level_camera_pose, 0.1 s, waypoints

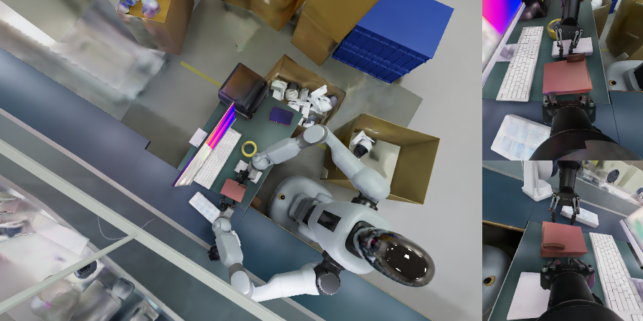R -23 1496 -30, -47 78 -41, -84 -26 47, 22. L -82 1493 -144, 9 88 47, 87 16 -47, 66. Camera 1528, 0 100 8, 100 0 0
R494874243453578459416474547022 L480873214509588547587516453066

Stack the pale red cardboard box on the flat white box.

R494867240453577457416474547021 L481866217510587549587517453066
